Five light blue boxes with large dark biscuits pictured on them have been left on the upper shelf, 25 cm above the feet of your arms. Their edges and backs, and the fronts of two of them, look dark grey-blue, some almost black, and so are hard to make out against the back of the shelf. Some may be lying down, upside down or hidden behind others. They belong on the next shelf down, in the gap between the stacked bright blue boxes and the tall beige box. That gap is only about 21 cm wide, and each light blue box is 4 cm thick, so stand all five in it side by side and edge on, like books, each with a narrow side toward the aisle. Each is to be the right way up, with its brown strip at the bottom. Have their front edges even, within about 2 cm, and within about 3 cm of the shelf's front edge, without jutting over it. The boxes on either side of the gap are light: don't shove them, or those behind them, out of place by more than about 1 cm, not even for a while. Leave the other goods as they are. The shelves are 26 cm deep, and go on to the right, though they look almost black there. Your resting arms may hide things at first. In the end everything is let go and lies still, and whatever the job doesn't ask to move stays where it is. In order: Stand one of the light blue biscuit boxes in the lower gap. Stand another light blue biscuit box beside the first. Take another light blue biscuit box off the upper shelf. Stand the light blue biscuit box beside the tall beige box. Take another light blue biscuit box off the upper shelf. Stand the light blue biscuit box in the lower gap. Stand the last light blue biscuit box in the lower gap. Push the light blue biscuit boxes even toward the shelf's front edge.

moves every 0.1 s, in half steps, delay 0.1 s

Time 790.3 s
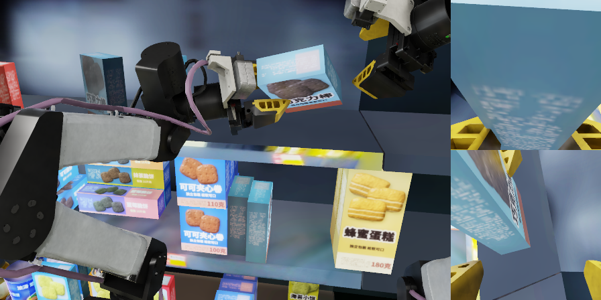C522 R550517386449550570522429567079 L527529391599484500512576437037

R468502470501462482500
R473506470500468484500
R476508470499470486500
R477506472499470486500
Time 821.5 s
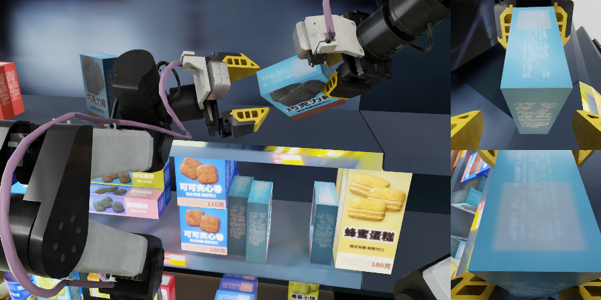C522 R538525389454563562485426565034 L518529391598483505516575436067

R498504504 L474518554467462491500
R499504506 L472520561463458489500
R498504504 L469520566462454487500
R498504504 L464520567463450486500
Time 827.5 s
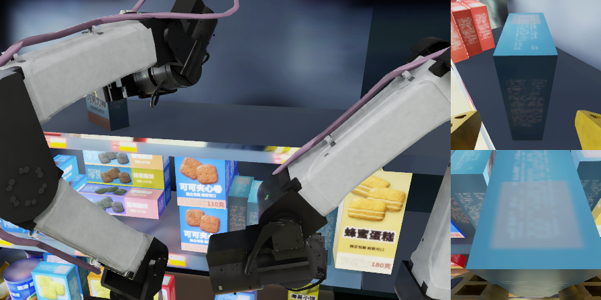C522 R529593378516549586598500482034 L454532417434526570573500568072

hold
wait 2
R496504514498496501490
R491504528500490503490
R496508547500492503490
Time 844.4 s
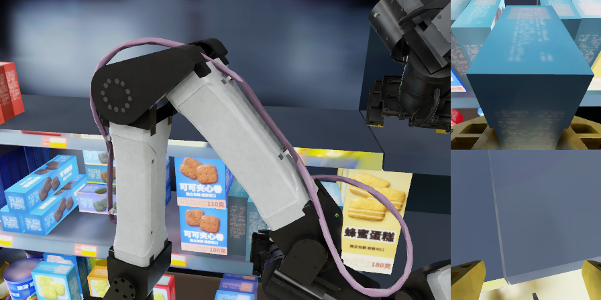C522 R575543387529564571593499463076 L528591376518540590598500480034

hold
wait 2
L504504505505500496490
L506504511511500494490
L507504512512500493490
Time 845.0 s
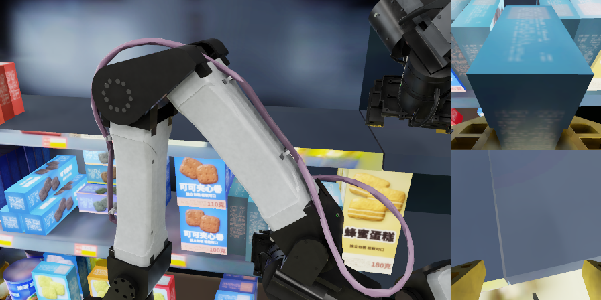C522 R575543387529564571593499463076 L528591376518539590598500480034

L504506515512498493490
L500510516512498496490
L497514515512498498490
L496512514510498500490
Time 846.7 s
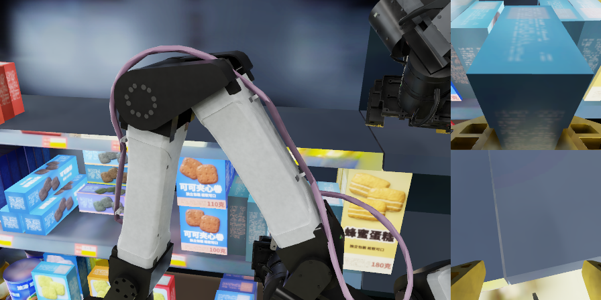C522 R575543387529564571593499463076 L528593380518531593598499481034

L485494510498502494490
L494498512503502495490
L507500512507502497490
L513504510510502497490
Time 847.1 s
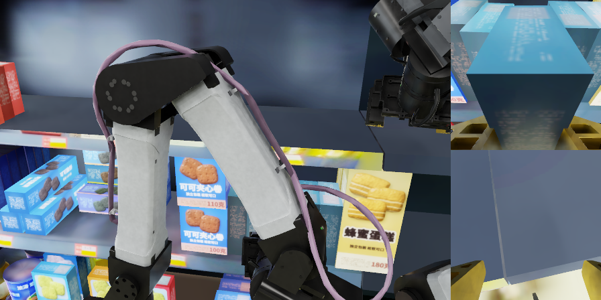C522 R575543387529564571593499463076 L525593381520530593598496481034

L509506511510502500490
L504510512510502502490
L501512514508500504490
L502510509505500503490
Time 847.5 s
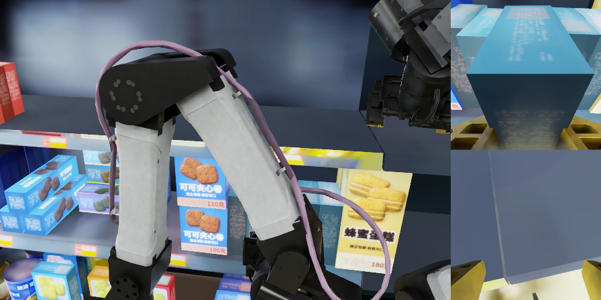C522 R575543387529564571593499463076 L526593384520526594598495481034

L505508503
L503506500
L503506500
L500506500502502506490
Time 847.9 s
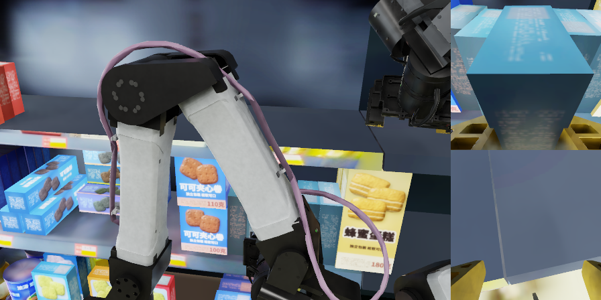C522 R575543387529564571593499463076 L526593384520525595598494481034

L502506499
L500506500
hold
hold
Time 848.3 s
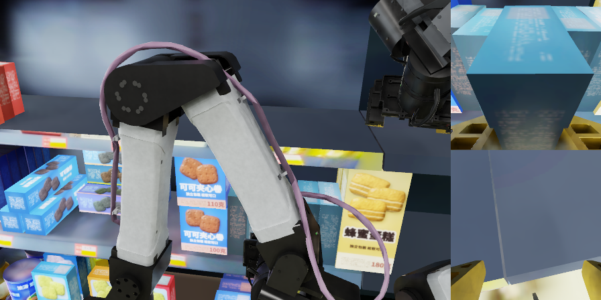C522 R575543387529564571593499463076 L526594384520525595598497480034

hold
hold
hold
L512494506500502497490
L523490512499504496490
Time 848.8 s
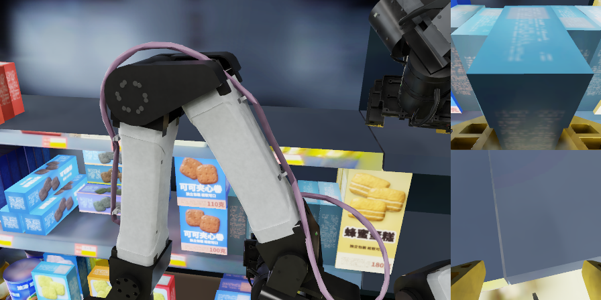C522 R575543387529564571593499463076 L526594384520524595598497480034

L529492523
L533494528499504496490
L534494529500506497490
L534494529501506494490
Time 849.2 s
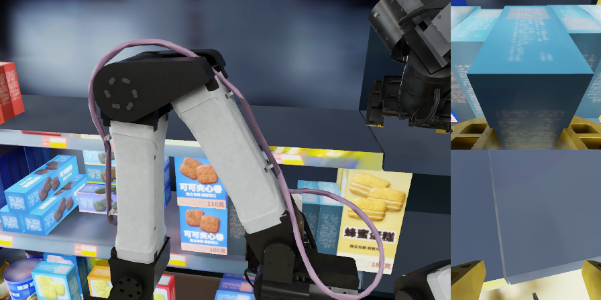C522 R575543387529564571593499463076 L527596390519525595598501480034

L529490523498506491490
L525488516494504487490
L521502506493504488490
L516516500493502488490
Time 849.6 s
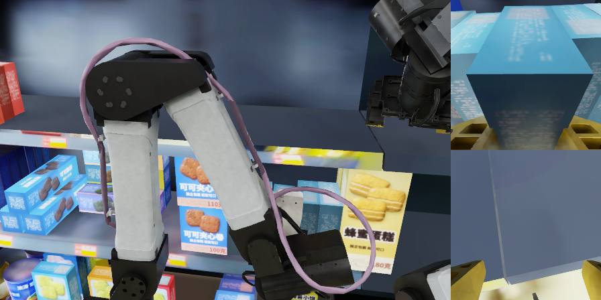C522 R575543387529564571593499463076 L528596393519524595598503480034

L512526498492502493490
L507530497493502498490
L507522497493502495490
L507514497492502493490
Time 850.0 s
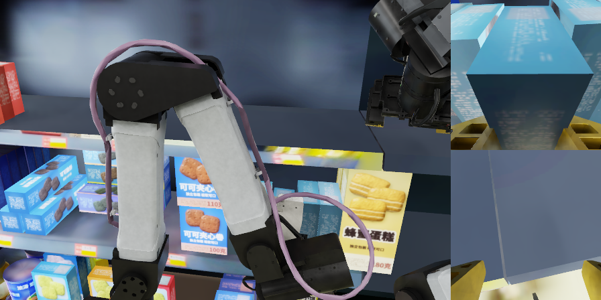C522 R575543387529564571593499463076 L528598394519523595598503480034

L507512497491502495529
L507512497491502495529
L509512495491504495520
L509512495491504495500
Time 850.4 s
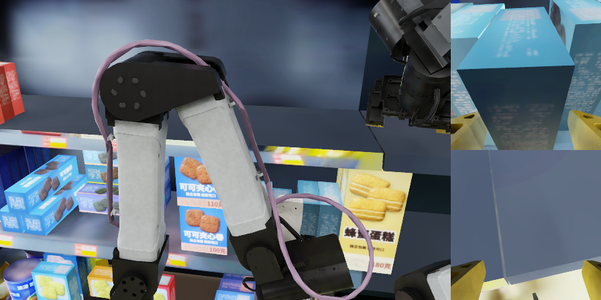C522 R575543387529564571593499463076 L528598394519523596598503480061

L507510497492502496500
L509506498495502497500
L506502498
L502496490499498496500
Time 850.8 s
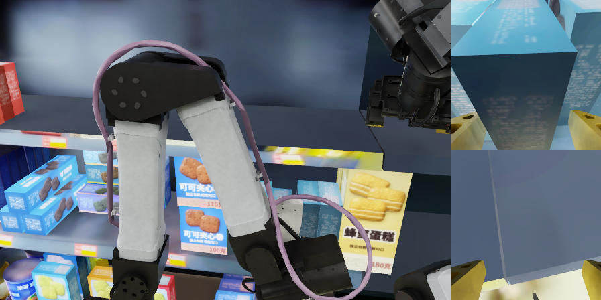C522 R575543387529564571593499463076 L528600393520526595598501479062

L496494483
L491492476503496497500
L483494473504496499500
L479494474506496501500
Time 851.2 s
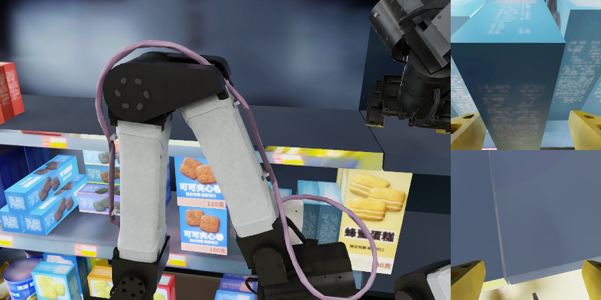C522 R575543387529564571593499463076 L529600390520527594598498480062

L476492473508496501500
L484490474508498501500
L493490475507500499500
L487500487506500498478
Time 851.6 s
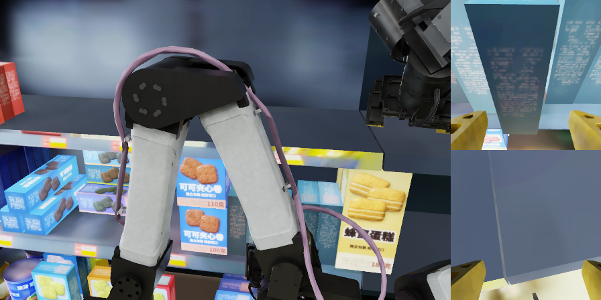C522 R575543387529564571593499463076 L528602386519528594598497481062

L480508498506502498478
L477514503504502499488
L475512504507502502500
L484506503507502502500
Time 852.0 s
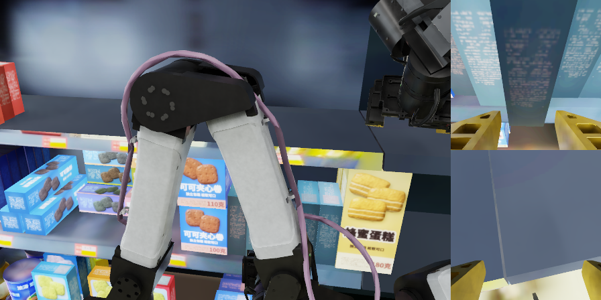C522 R575543387529564571593499463076 L525604385519527594598496481041

L485504504507502502500
L483500504507504505500
L481500505508504507500
L484498505508504507500
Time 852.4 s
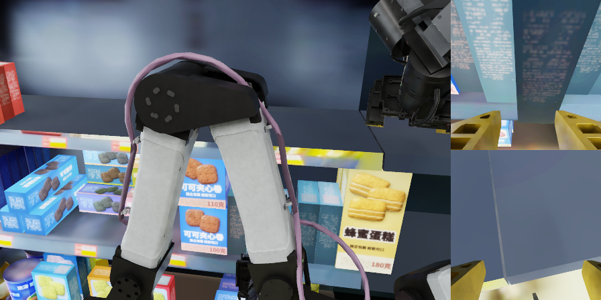C522 R575543387529564571593499463076 L522606386519527594598496482041

L491494502508502507500
L496492501507504505500
L497490500507504505500
L497490500507504505500
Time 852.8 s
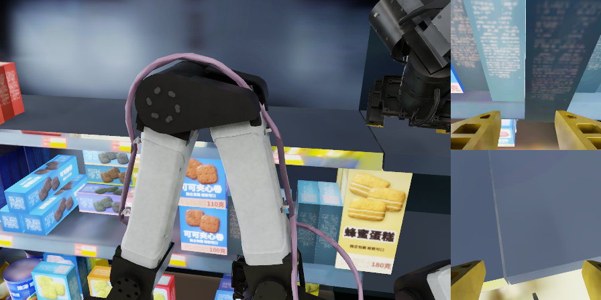C522 R575543387529564571593499463076 L521607386519527594598497481041

L497490500508504504500
L497490500508504504500
L496490501507502505500
L497490500507502505500
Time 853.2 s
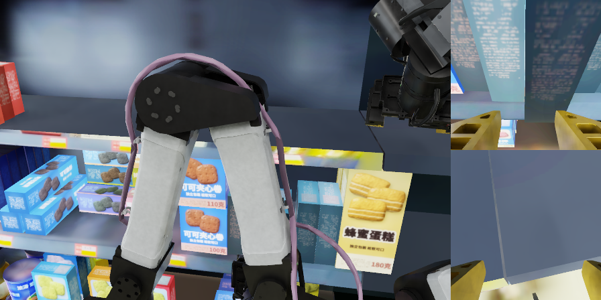C522 R575543387529564571593499463076 L521607386519526595598498481041

L498492501505502503500
L500496500
hold
hold
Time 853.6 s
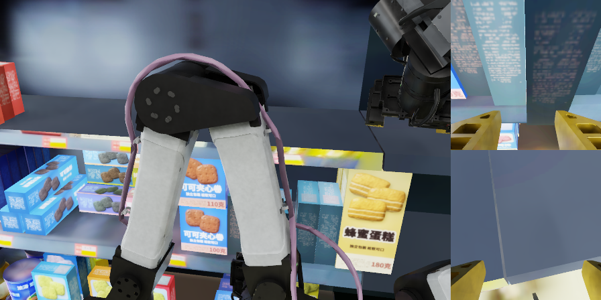C522 R575543387529564571593499463076 L521606387519524595598500480041

hold
hold
L512496508500500497500
L523490515501502494500
L526490523499504493500
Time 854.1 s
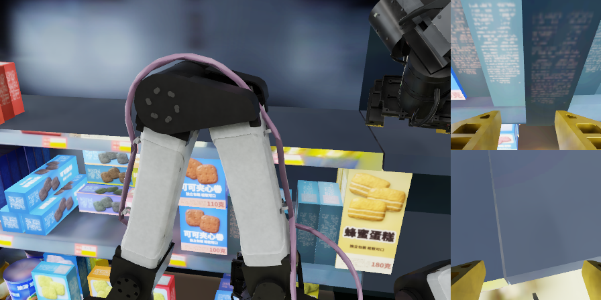C522 R575543387529564571593499463076 L521606387520524595598501479041

L527490527498504491500
L531492526498504491500
L537494527498506491500
L537490530497506490500
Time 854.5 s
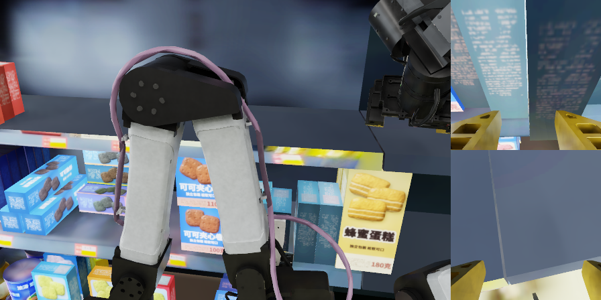C522 R575543387529564571593499463076 L521606391520524595598502479041

L535488534497504487500
L535488534494504487500
L534492532494506487500
L526498526495506491500
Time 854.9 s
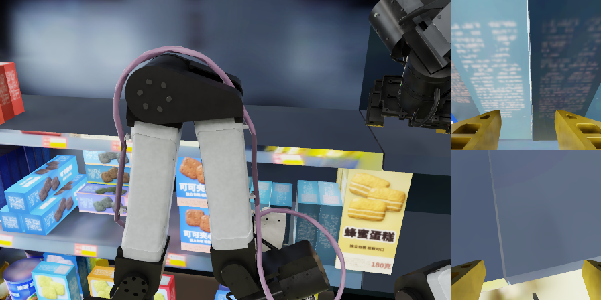C522 R575543387529564571593499463076 L522605397519523596598503480041

L522500521495506494500
L521498516494506492500
L518498516495504491500
L511494501497500490500
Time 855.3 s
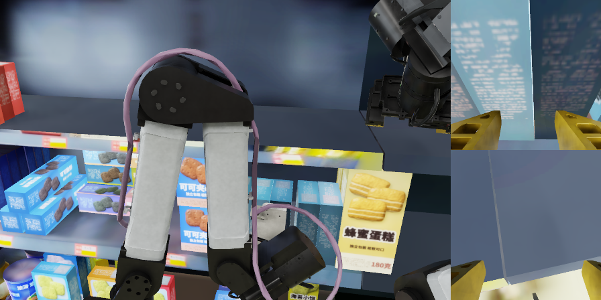C522 R575543387529564571593499463076 L522606401518524595598505481041

L506490488498498488500
L508484478498498488500
L514478476499500483500
L511476481499498486500
